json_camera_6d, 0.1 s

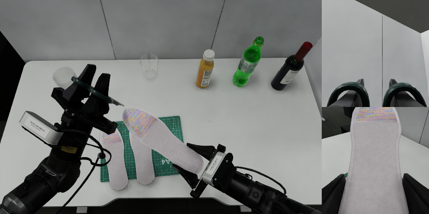R 61 129 629, -81 -37 47, 56 -74 38, 59. L -115 -56 437, 42 -87 -26, 83 48 -28, 26. Camera 855, -1 -46 -89
{"right": {"position": [0.061, 0.129, 0.629], "rotation": [-0.204, -0.568, -0.797, 0.556, -0.737, 0.383], "gripper": 0.059}, "left": {"position": [-0.115, -0.056, 0.437], "rotation": [-0.366, 0.098, -0.925, 0.830, 0.483, -0.277], "gripper": 0.026}}

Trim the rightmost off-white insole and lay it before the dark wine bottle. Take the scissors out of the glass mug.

{"right": {"position": [0.062, 0.127, 0.629], "rotation": [-0.203, -0.568, -0.797, 0.557, -0.737, 0.383], "gripper": 0.019}, "left": {"position": [-0.115, -0.055, 0.438], "rotation": [-0.366, 0.096, -0.926, 0.830, 0.483, -0.278], "gripper": 0.050}}
